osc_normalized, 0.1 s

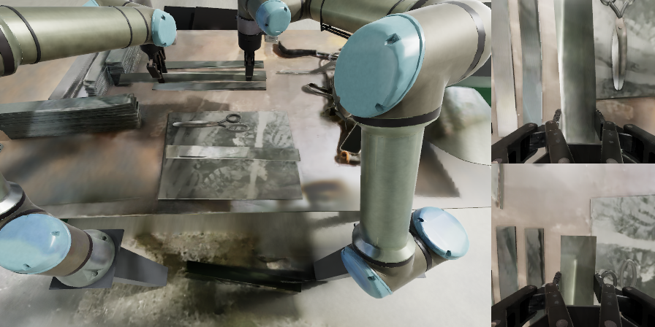R 606 -42 159, 0 0 -100, -100 3 0, 46. L 605 277 154, 0 0 -100, -100 4 0, 47. Camera -117 -1 747, 50 -3 -87, -3 -100 1

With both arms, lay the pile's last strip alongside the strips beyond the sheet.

[0.008, -0.005, -0.015, 0.000, 0.000, 0.000, 0.85, 0.009, -0.006, -0.017, 0.000, 0.000, 0.000, 0.84]
